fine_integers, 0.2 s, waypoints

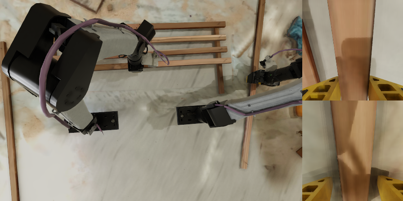R 147 -587 12, -1 0 -100, -20 -98 0, 52. L 255 37 60, 1 1 -100, -100 0 -1, 28. Camera 57 -1 674, 3 -3 -100, -7 -100 3
14659,-58742,1230,-31224,3131,175,5210,25522,3712,6031,-22097,22143,89,2767

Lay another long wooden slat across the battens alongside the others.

14681,-58773,1243,-31138,3134,182,1250,25323,3726,5631,-22120,22149,172,0
